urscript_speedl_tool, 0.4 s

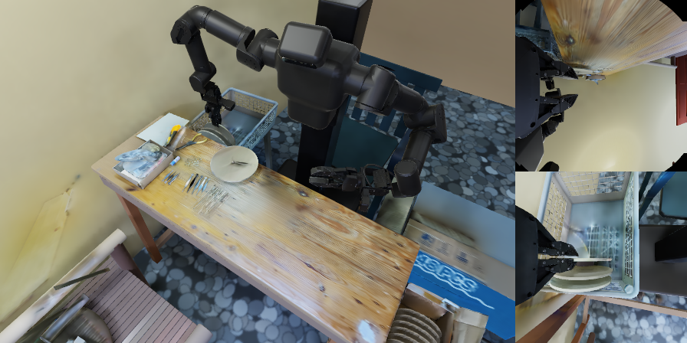R -220 1142 1339, 7 99 12, -47 14 -87, 7. L 201 895 764, -99 -1 12, 1 -100 0, 40. Camera 1343, 0 75 66, 100 0 0

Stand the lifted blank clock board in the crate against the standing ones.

speedl(in_tool([0.000, 0.000, 0.011, 0.00, 0.00, 0.00]), a=5) # right
rq_move(255) # right
speedl(in_tool([0.000, 0.000, 0.000, 0.00, 0.00, 0.00]), a=5) # left
rq_move(161) # left
